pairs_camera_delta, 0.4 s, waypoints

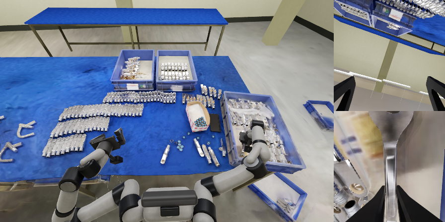R 554 232 1018, 10 61 78, -94 -20 28, 15. L -258 104 666, -5 -48 88, -94 33 13, 89. Camera 1013, 2 -63 -77

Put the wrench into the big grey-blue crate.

R: grip=+26
